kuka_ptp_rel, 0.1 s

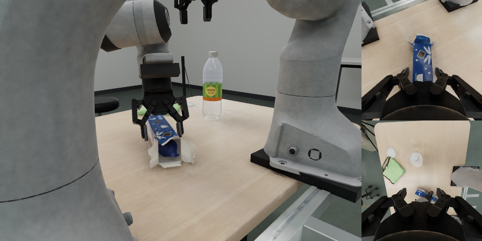R joints 1 -41 1 -154 -1 112 46, 326 -245 313, -1 -3 -100, -100 -2 1, 85. L joints -34 22 -13 -133 -6 129 119, 249 -66 36, -42 20 -89, 43 90 0, 76. Camera -239 281 256, 74 -61 -29, -64 -77 -1

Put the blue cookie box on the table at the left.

L: PTP_REL {A1 -0.01, A2 0.06, A3 0.01, A4 0.02, A5 0.01, A6 0.02, A7 -0.02}
L: GRIP(76.0)
